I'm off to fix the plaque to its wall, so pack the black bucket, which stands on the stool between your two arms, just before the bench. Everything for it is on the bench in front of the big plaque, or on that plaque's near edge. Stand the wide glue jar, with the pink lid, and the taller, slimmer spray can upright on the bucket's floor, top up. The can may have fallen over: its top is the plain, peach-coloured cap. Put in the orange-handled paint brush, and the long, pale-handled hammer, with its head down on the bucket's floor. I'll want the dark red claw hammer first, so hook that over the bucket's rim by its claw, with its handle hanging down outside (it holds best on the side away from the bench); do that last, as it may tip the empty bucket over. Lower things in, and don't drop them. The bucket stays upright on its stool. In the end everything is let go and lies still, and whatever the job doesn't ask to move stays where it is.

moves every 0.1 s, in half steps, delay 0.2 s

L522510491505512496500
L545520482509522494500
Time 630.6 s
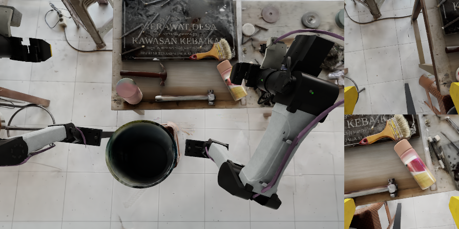C583 R568626299504588548599501489094 L394628318507589545599499488094

L567526469513536490500
L581516465521542487500
L591516464526548485500
L601520462529552482500
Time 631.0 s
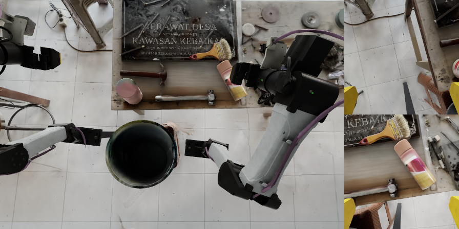C583 R568626299504588548599501489094 L403635313517588545596496472094

L612528457530560479500
L618530457532564477500
L623532457533568476500
L624530461535568473500
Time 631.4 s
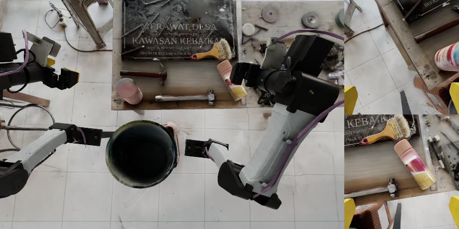C583 R568626299504588548599501489094 L420644303538581545582492444094

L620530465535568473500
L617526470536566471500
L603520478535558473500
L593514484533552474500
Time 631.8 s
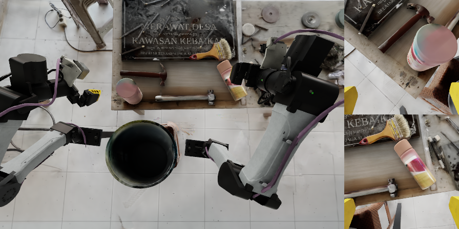C583 R568626299504588548599501489094 L435653296558573537560492421094

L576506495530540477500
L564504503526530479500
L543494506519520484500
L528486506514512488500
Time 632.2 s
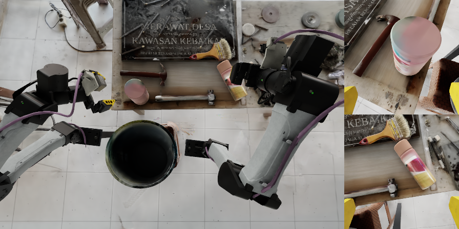C583 R568626299504588548599501489094 L446660292571564529541496409094

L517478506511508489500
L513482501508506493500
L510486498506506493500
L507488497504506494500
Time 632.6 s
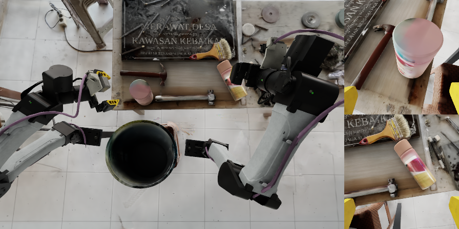C583 R568626299504588548599501489094 L449660294574561530539499408094

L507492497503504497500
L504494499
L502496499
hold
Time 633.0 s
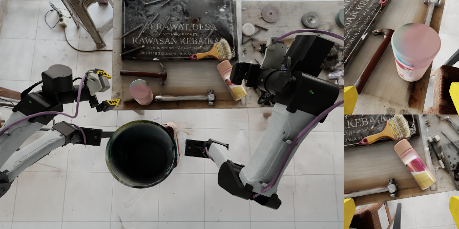C583 R568626299504588548599501489094 L450659293575559529536499407094

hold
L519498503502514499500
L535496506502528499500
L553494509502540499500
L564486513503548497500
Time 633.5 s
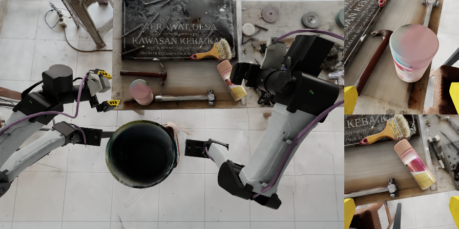C583 R568626299504588548599501489094 L452660294577560523530498404094

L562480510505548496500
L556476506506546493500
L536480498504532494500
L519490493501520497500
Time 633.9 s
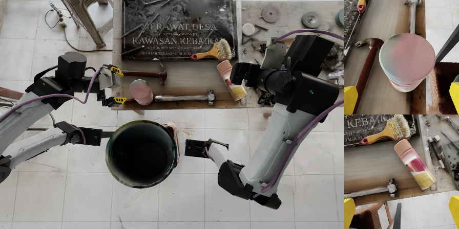C583 R568626299504588548599501489094 L461659297581559506508499400094

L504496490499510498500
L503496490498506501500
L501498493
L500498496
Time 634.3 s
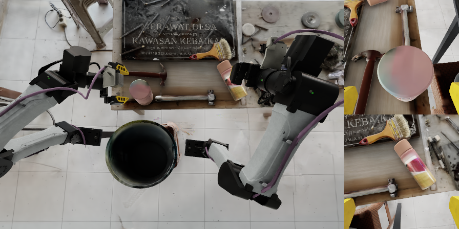C583 R568626299504588548599501489094 L463658296582557503503501400094

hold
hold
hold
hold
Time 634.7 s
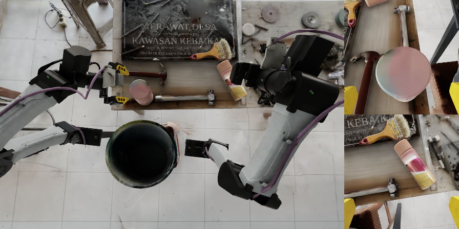C583 R568626299504588548599501489094 L463657296582558502502501400094

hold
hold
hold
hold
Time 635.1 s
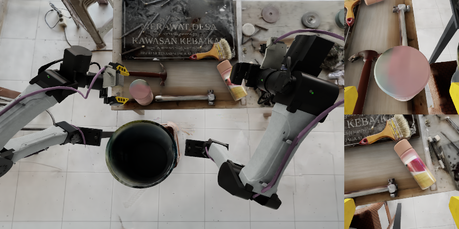C583 R568626299504588548599501489094 L463658295581558501502500400094

L515524500
L532550500498500501500
L535560501
L535570506
L535564512503492501500
L536556514506492498500
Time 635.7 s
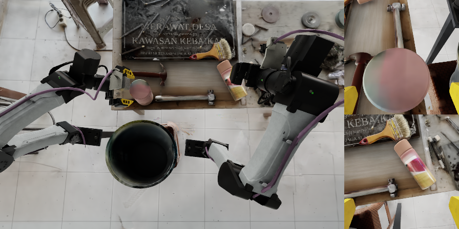C583 R568626299504588548599501489094 L468665294581559496498497400094

L531552513504492499500
L518538508502492499500
L509522507503492501500
L500512506503492501500
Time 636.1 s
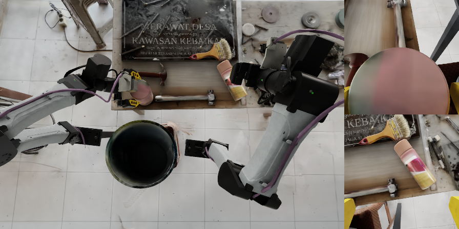C583 R568626299504588548599501489094 L474672295582558497498498400094

L498512505503494501500
L495514504501494502500
L495514504501494502500
L494512502501494504460
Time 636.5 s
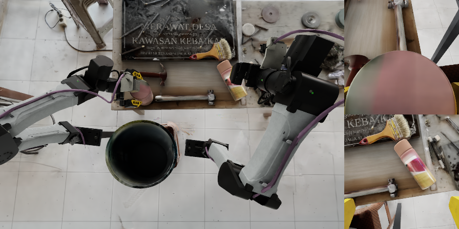C583 R568626299504588548599501489094 L474672295582557499499499400094

L497508503501496502460
L497504499501498502460
L497504499501500502460
L497504499501500502460
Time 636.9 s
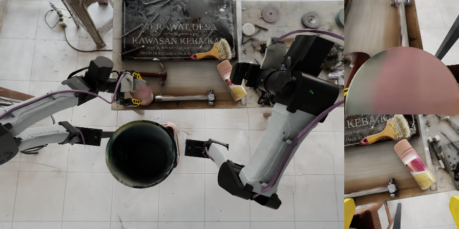C583 R568626299504588548599501489094 L474673296582558500502499400086

L497504499
L497504499
L497490499
L497476499
L497456499
L497436499
L500406500
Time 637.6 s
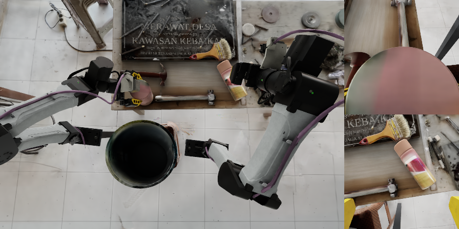C583 R568626299504588548599501489094 L473673295580560501503498400086

L505378502503502492490
L513382506507504486490
L523390508513506478490
L525406509514508475490
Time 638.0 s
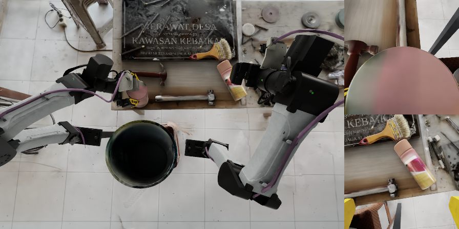C583 R568626299504588548599501489094 L470670294574567499505493400086

L525414509514508475490
L529412512516508474490
L532410515517508472490
L532412515517508472490
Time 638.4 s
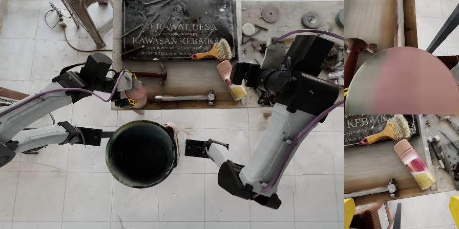C583 R568626299504588548599501489094 L469669293573568498506492401086

L525428509514508475490
L519454503508508482490
L511480500503506490490
L506498498
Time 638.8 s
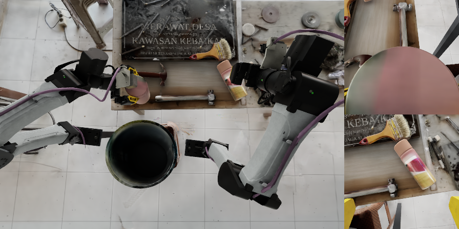C583 R568626299504588548599501489094 L473658295580560501503499400086

L503504501
L501504504
L501504504
L501504504
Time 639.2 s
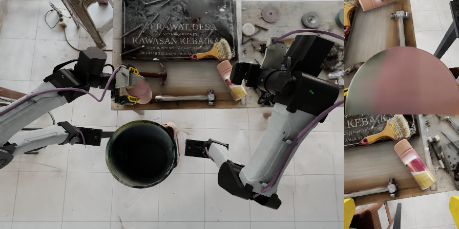C583 R568626299504588548599501489094 L474657295581558500501499400086

L508486493500504500490
L516466481502512499490
L519436462502520499490
L521418444502526499490
L512416411497532503490
L504420386494538507490
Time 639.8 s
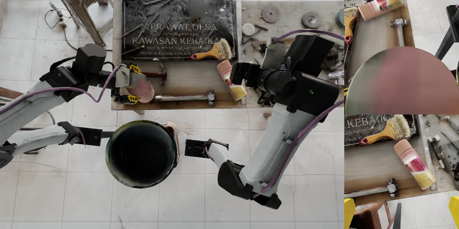C583 R568626299504588548599501489094 L477647293583555497494504400086

L501450357491544510490
L500470338491550510490
L498496328492552512490
L497510331493554514490
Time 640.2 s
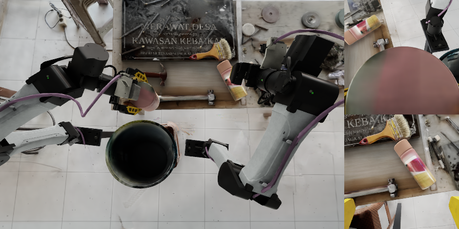C583 R568626299504588548599501489094 L482634275581555479471506404086

L494514339496552512490
L490514347497552510490
L484516353499550507490
L480522359499548509490
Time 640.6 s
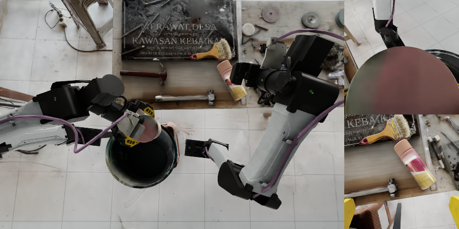C583 R568626299504588548599501489094 L484635244566557452440503420086

L478528380499542509490
L479532399502536510490
L482538428501524508490
L487544447501518508490
